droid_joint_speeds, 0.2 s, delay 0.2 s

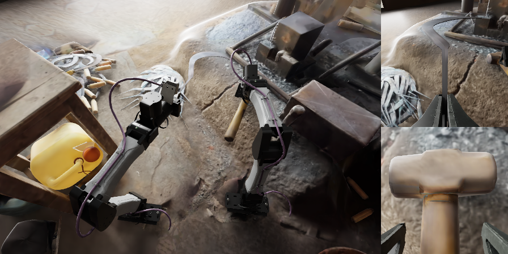R joints 8 108 104 -51 16 21, 480 -322 236, 53 -30 -79, -49 -87 0, 68. L joints -19 73 71 -10 0 0, 367 37 393, 84 -50 -20, -51 -86 0, 4. Camera -141 17 939, 54 -3 -84, -7 -100 -1

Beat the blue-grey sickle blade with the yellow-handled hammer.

[-0.02, 0.00, -0.16, 0.18, -0.02, -0.03, 0.25, 0.00, 0.00, 0.00, 0.00, 0.00, 0.00, 1.00]
